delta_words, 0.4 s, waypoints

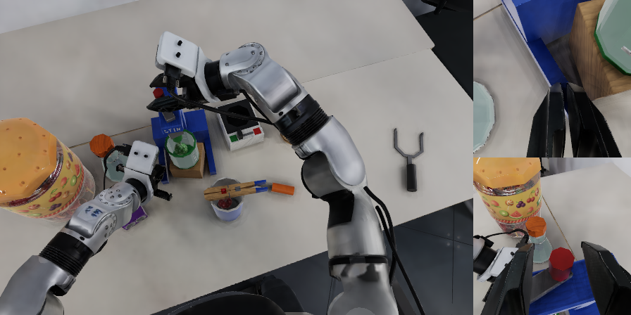R -133 436 299, -91 42 3, 4 1 100, 36. L -166 650 255, 26 67 70, 94 -1 -34, 2. Camera 680, 0 92 40, 100 0 0

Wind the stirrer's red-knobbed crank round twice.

R right 1 near 1 tipaway 0 open 1 L up 13 near 3 tipnear 2 close 1
